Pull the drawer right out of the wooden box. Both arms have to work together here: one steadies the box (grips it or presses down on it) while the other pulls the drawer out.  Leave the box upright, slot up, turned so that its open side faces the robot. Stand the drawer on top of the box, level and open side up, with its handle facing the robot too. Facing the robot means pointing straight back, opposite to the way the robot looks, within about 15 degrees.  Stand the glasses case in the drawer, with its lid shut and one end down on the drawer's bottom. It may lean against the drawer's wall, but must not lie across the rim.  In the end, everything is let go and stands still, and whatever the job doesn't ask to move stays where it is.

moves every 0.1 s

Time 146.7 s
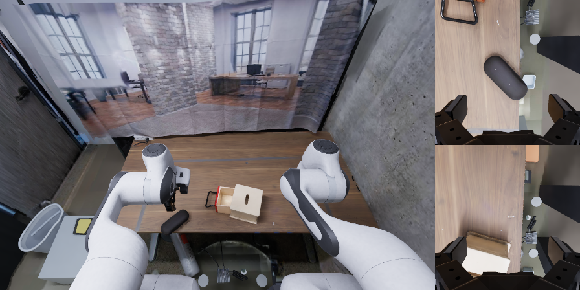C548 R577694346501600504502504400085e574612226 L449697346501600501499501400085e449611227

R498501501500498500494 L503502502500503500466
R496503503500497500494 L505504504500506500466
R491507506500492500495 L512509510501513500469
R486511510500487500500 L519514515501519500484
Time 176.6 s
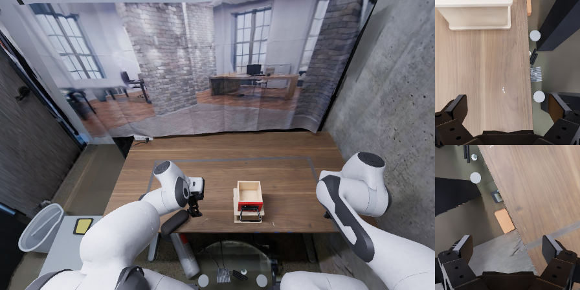C548 R608701337499600500542501591073e577614223 L475726351536593498497499400085e442604252

L465513496501501486500
L466514497500501486500
L465516498499501486500
L465518498498502486500
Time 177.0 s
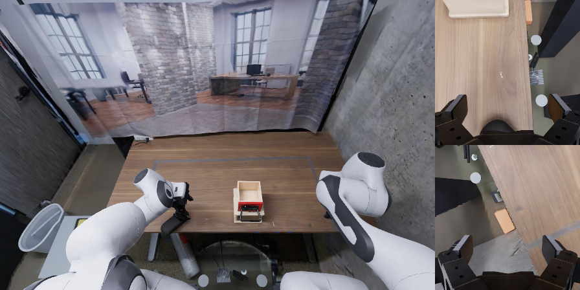C548 R608701337499600500542501591073e577614223 L461731349547588500497501400085e439605254

L465519500498502487500
L464519503498502487500
L463518506498502487500
L461518508498502487500
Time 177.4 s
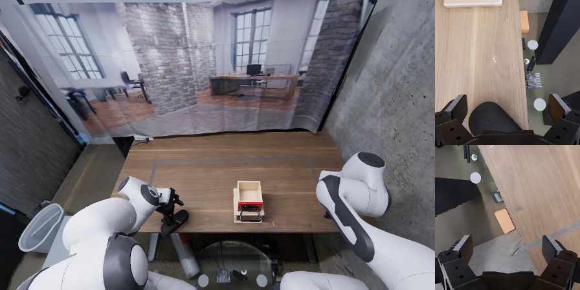C548 R608701337499600500542501591073e577614223 L450737346555584499497501400085e438604260

L460518509498502487500
L460518510499501488500
L472513511499501491500
L476512511500501492500
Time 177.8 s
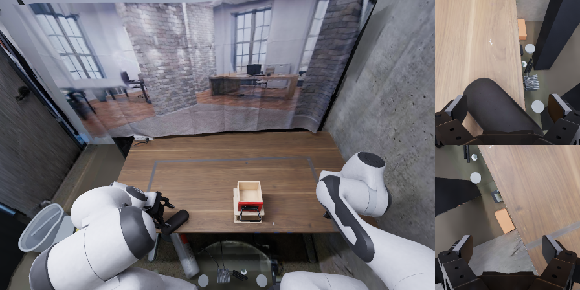C548 R608701337499600500542501591073e577614223 L437743345562578497497499400085e439605276

L480509512500502492500
L481507511501501491500
L481506511501501491500
L484505511502501492500
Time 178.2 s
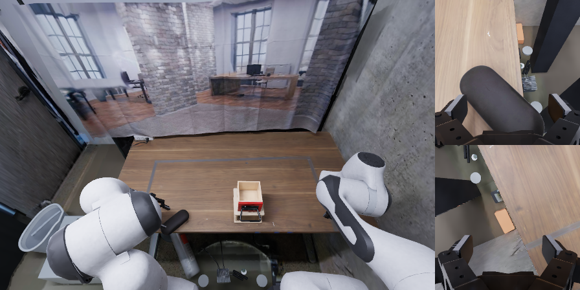C548 R608701337499600500542501591073e577614223 L431746345566575496496498400085e440608286

L487503511502501493500
L492501512502500495500
L494499512502500495500
L495498512503500494500
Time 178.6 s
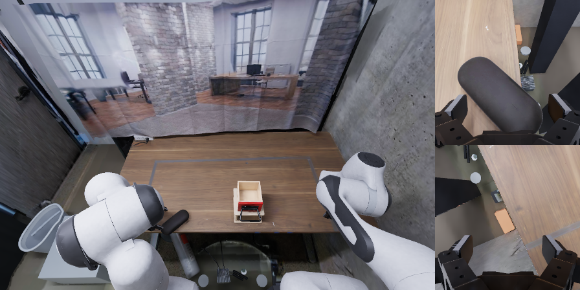C548 R608701337499600500542501591073e577614223 L428748345568573494495497400085e439610292

L494498512503500494500
L492499511503500494500
L493499511503500494500
L496498512503500495500
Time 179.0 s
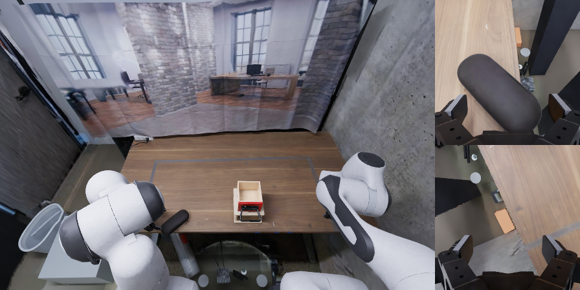C548 R608701337499600500542501591073e577614223 L425749345569572494495497400085e439611294

L499497512504500496500
L501496512504500496500
L502495512504500496500
L502495512504500496500
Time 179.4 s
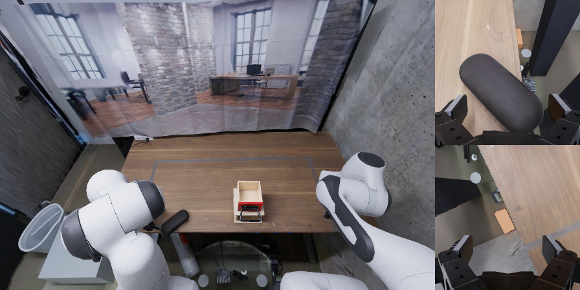C548 R608701337499600500542501591073e577614223 L425749345570571495495498400085e439611295

L500496510503500497500
L499498506
L500500503
hold
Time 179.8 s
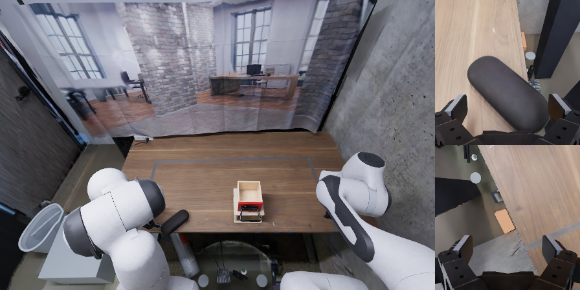C548 R608701337499600500542501591073e577614223 L425748348572570497495501400085e439612297

hold
hold
hold
hold
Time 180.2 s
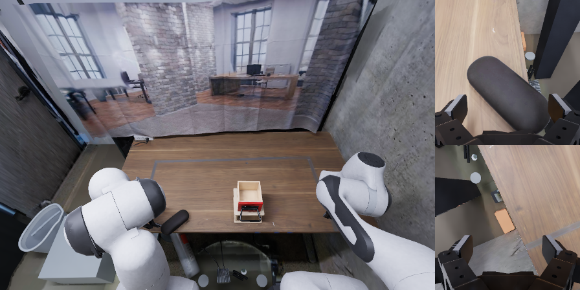C548 R608701337499600500542501591073e577614223 L425748348572570497495501400085e439612297

hold
hold
hold
L501500499500497500500
L501501498500494500500
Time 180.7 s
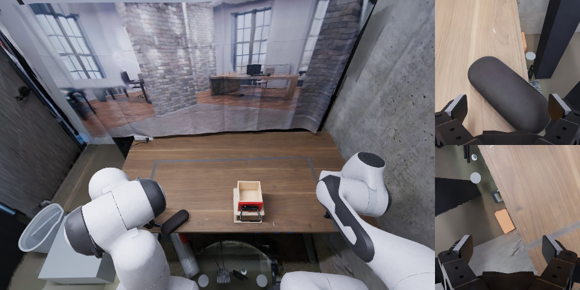C548 R608701337499600500542501591073e577614223 L425748348572570497495501400085e439612297

L503503496499487500500
L504504493499482500500
L506505490499477501500
L508503489500474501500
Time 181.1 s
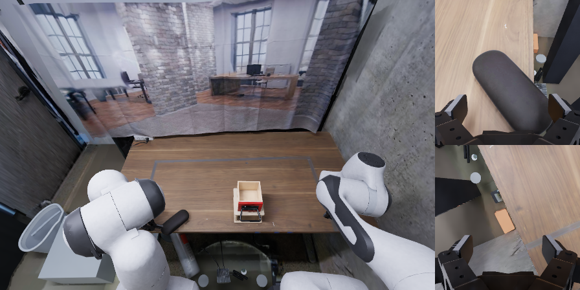C548 R608701337499600500542501591073e577614223 L425750348572569506509499400085e439612297

L510500489501473500500
L512496489501472500500
L512495489501472500500
L512495490501472500500
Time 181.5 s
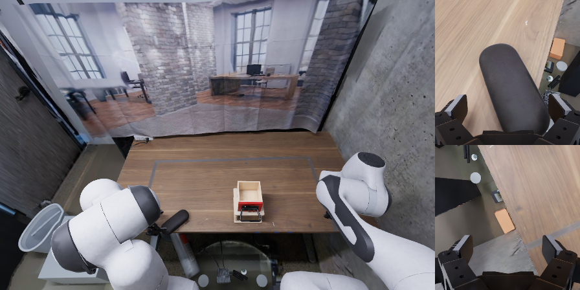C548 R608701337499600500542501591073e577614223 L426754345565570527539499408085e438609289

L512495490502473499500
L511496490502474499500
L511502492501478499500
L510507493501483500500
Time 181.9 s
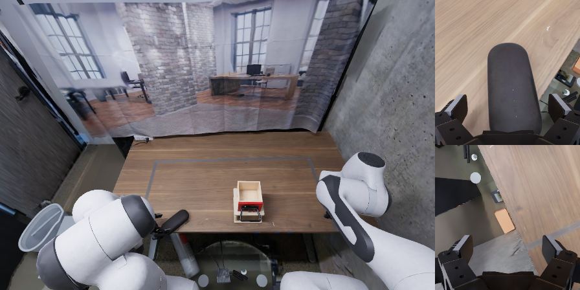C548 R608701337499600500542501591073e577614223 L427755344558570543560499420085e437607282

L509515496501490500500
L508520498500496501500
L507523498
L506525498
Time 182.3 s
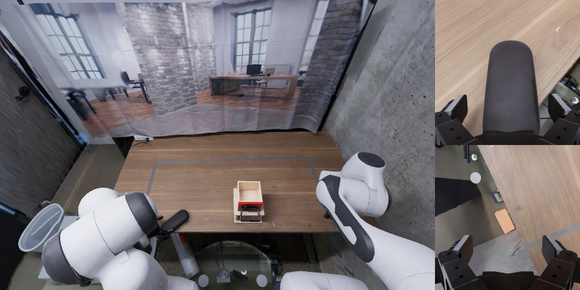C548 R608701337499600500542501591073e577614223 L429759343553568550568501427085e438608285

L504523499498502501500
L502520501
L501517502
L502515502
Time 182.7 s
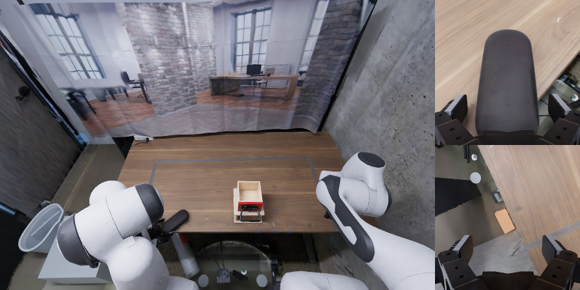C548 R608701337499600500542501591073e577614223 L429763343552569549568500427085e439610293

L502514502
L502514502
L502512502
L502509502
